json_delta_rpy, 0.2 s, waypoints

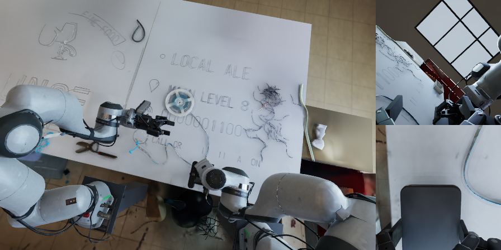R 211 -119 30, -1 0 -100, 100 0 -1, 81. L 399 102 188, -1 -100 0, -70 0 71, 89. Camera 210 -17 1076, 24 6 -97, 23 -97 0

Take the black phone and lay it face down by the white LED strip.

{"right": {"position": {"x": 2.9, "y": 0.1, "z": -11.1}, "rotation": {"roll": -0.3, "pitch": -0.7, "yaw": 0.0}, "grip": 0.45}, "left": {"position": {"x": 0.3, "y": -0.1, "z": -0.1}, "rotation": {"roll": 0.1, "pitch": 0.0, "yaw": 0.1}}}
